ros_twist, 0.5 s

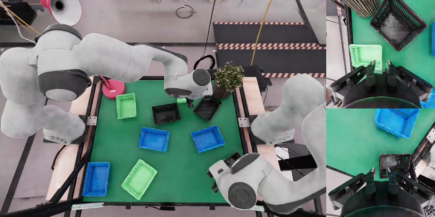R -257 -255 111, 13 -19 -97, 53 -81 23, 36. L 157 -113 107, 22 2 -97, -97 -8 -22, 36. Camera -256 13 922, 40 1 -92, 0 -100 -1

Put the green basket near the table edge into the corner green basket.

right_twist: {linear: {x: 0.000, y: 0.000, z: 0.000}, angular: {x: 0.00, y: 0.00, z: 0.00}}
right_gripper: {position: 0.036}
left_twist: {linear: {x: 0.016, y: -0.004, z: -0.072}, angular: {x: 0.00, y: 0.00, z: 0.00}}
left_gripper: {position: 0.032}
